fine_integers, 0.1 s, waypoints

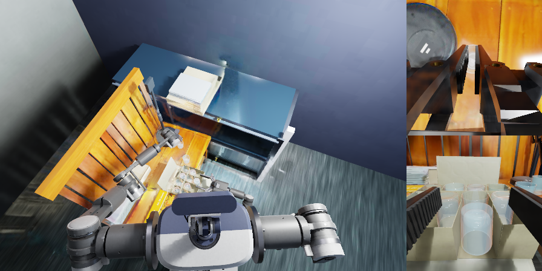R 390 14 86, 40 92 -5, 92 -40 0, 73. L 687 133 117, 38 -14 -91, -37 -93 -1, 8. Camera -85 8 1479, 50 -3 -86, -5 -100 0
39046,1391,8637,-15465,-10155,-14713,7344,68665,13347,11713,29524,-5670,6345,817

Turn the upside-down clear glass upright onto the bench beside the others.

39110,1482,8533,-15436,-10209,-14708,5466,68677,13353,11715,29581,-5623,6238,768
